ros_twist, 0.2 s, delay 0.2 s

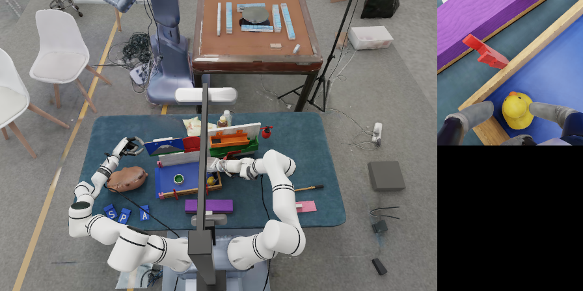R 395 4 63, -37 3 -93, 54 82 -19, 38, tips 1 94 127, -12 127 152, -15 79 83, -30 81 74, -49 81 77. L 497 318 236, 11 -99 2, 99 11 -1, 18, tips 3 95 118, 26 113 143, 27 71 84, 38 80 72, 51 86 60. Camera -151 -24 1290, 52 -2 -85, -4 -100 0

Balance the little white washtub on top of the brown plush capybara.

right_twist: {linear: {x: 0.013, y: 0.043, z: 0.008}, angular: {x: 0.03, y: -0.12, z: -0.05}}
right_gripper: {position: 0.075}
right_thumb: {thumb_x: 0.000, thumb_y: 0.000, thumb_z: 0.000}
right_index: {index_x: 0.000, index_y: 0.000, index_z: 0.000}
right_middle: {middle_x: 0.000, middle_y: 0.000, middle_z: 0.000}
right_ring: {ring_x: 0.000, ring_y: 0.000, ring_z: 0.000}
right_little: {little_x: 0.000, little_y: 0.000, little_z: 0.000}
left_twist: {linear: {x: 0.000, y: 0.000, z: 0.000}, angular: {x: 0.00, y: 0.00, z: 0.00}}
left_gripper: {position: 0.023}
left_thumb: {thumb_x: 0.000, thumb_y: 0.000, thumb_z: 0.000}
left_index: {index_x: 0.000, index_y: 0.000, index_z: 0.000}
left_middle: {middle_x: 0.000, middle_y: 0.000, middle_z: 0.000}
left_ring: {ring_x: 0.000, ring_y: 0.000, ring_z: 0.000}
left_little: {little_x: 0.000, little_y: 0.000, little_z: 0.000}
